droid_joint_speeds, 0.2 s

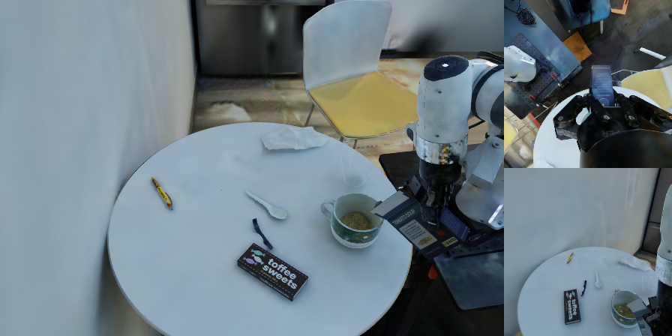R joints 6 -23 19 -137 22 110 58, 343 239 171, -17 18 -97, 70 71 1, 44. Camera 847 787 922, -14 -71 -69, -98 18 1

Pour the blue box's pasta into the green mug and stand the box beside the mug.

[-0.01, 0.06, -0.05, 0.06, 0.04, -0.08, -0.05, 0.96]
